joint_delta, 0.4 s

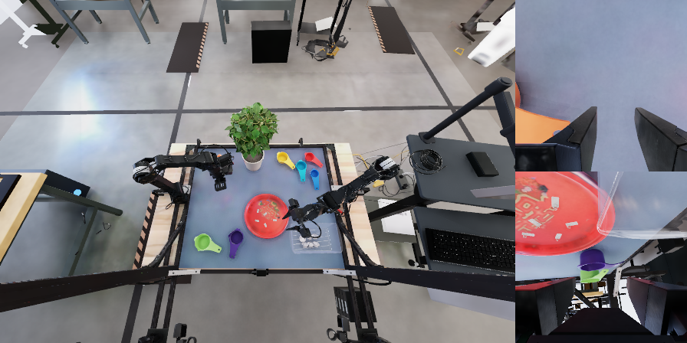R joints 28 76 36 3 7 14, -158 -120 139, -27 75 -60, -96 -24 13, 52. L joints 23 85 51 -50 1 9, 101 221 78, 2 -13 -99, -97 -25 1, 26. Camera -301 19 1035, 43 0 -90, 0 -100 0

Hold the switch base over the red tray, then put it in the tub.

R484506488541486524501 L515496499494498507499
